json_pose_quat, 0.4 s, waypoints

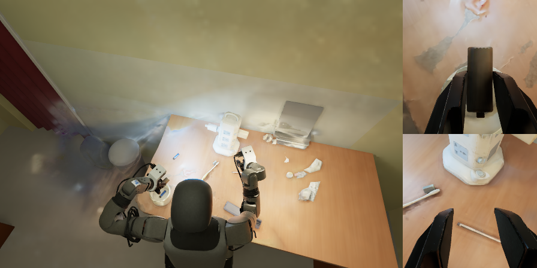R 348 -191 152, 68 28 -68, 38 -93 -1, 38. L 231 174 119, 40 -37 -84, -63 -78 5, 23. Camera -128 -25 1074, 56 3 -83, 5 -100 0
{"right": {"position": [0.348, -0.191, 0.152], "rotation": [0.080, -0.899, -0.174, -0.394], "gripper": 0.038}, "left": {"position": [0.231, 0.174, 0.119], "rotation": [0.115, 0.906, -0.314, 0.261], "gripper": 0.023}}

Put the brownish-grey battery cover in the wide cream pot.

{"right": {"position": [0.349, -0.190, 0.151], "rotation": [0.079, -0.899, -0.173, -0.394], "gripper": 0.039}, "left": {"position": [0.208, 0.190, 0.078], "rotation": [0.088, 0.916, -0.307, 0.242], "gripper": 0.000}}
